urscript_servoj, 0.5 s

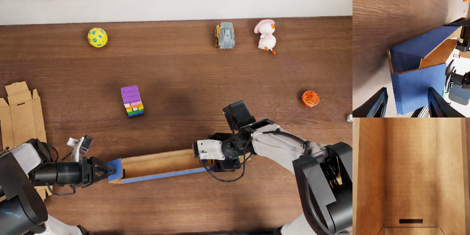R joints 20 100 46 -28 -29 -75, 243 -77 14, -6 50 -86, 99 12 0, 61. L joints 28 102 42 -58 50 38, 206 212 58, 11 -83 -55, 3 -55 83, 45. Camera 33 30 896, 37 -1 -93, -3 -100 0
servoj([0.3472, 1.7436, 0.7980, -0.4936, -0.4982, -1.3163]) # right
rq_move(99) # right
servoj([0.4904, 1.7801, 0.7281, -1.0194, 0.8788, 0.6651]) # left
rq_move(140) # left

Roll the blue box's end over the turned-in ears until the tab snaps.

servoj([0.3440, 1.7444, 0.7964, -0.5002, -0.4831, -1.3321]) # right
rq_move(108) # right
servoj([0.3046, 1.4325, 0.5377, -0.6661, 0.8810, 0.2939]) # left
rq_move(138) # left
